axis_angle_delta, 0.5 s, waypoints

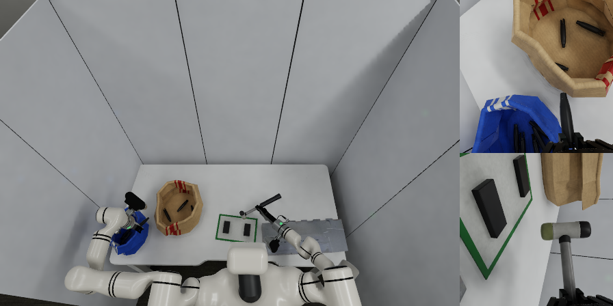R 423 -77 104, 73 58 -35, 22 29 93, 13. L 303 484 227, 21 3 -98, -59 -79 -15, 14. Camera -104 41 1459, 54 1 -84, -2 -100 -3

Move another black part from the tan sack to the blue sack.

right position: 0.0 0.0 0.0; gripper: 0.0
left position: -0.1 9.9 -4.5; rotation: 0.87 0.39 0.31 4.8; gripper: 1.2
